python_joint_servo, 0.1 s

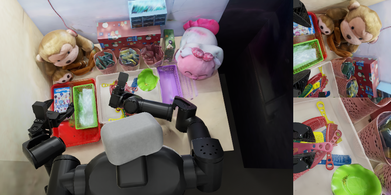R joints -47 -6 79 -79 -106 -7 -80, 463 66 71, 43 -8 -90, -37 -93 -10, 22. L joints 18 11 30 -153 -15 75 -56, 380 350 266, 79 -19 -58, -25 -97 -1, 92. Camera 28 -47 1313, 30 -1 -95, -9 -100 -1
right.servo_j([-0.818, -0.101, 1.384, -1.377, -1.855, -0.127, -1.393])
right.gripper.move(0.022)
left.servo_j([0.323, 0.185, 0.519, -2.679, -0.253, 1.302, -0.971])
left.gripper.move(0.092)

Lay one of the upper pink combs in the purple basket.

right.servo_j([-0.824, -0.113, 1.384, -1.403, -1.858, -0.129, -1.405])
right.gripper.move(0.000)
